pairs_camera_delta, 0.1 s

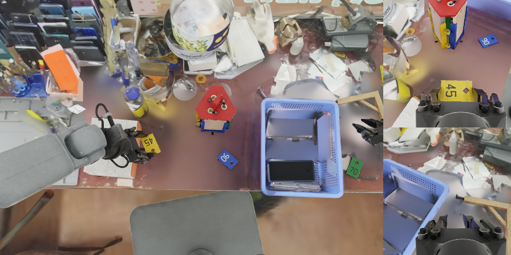R 516 -13 1139, -27 -30 91, 89 -43 12, 33. L -125 52 1110, 45 2 89, 43 87 -24, 61. Camera 1228, 0 -25 -97

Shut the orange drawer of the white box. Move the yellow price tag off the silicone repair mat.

R: position x=+27 y=-3 z=+2 rotation rx=-0.1 ry=+0.7 rz=+2.2 grip=-1 | L: position x=+23 y=-2 z=+2 rotation rx=+0.5 ry=+1.0 rz=+3.8 grip=-42
